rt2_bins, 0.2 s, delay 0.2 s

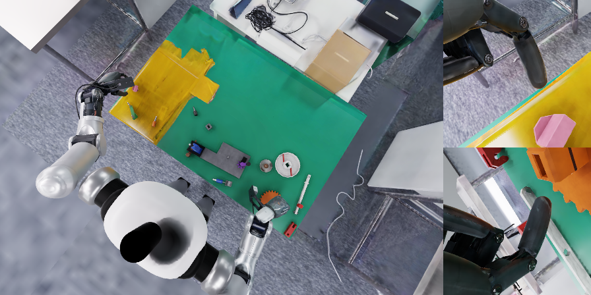R 334 -368 46, -8 -42 -90, 94 -33 7, 42, tips 82 126 66, 56 137 145, 33 96 74, 11 104 76, -12 113 68. L 371 594 81, 22 -31 -92, -90 -42 -8, 54, tips 54 -120 102, 2 -148 153, -10 -96 73, -31 -98 75, -50 -97 68. Camera 291 -68 1117, 11 7 -99, 59 -80 1

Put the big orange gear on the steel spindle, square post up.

0 128 128 123 128 128 127 173 126 129 126 128 127 128 128 128 128 128 128 128 128 128 128 128 128 128 128 128 128 104 128 128 128 128 128 128 128 128 128 128 128 128 128 128 128
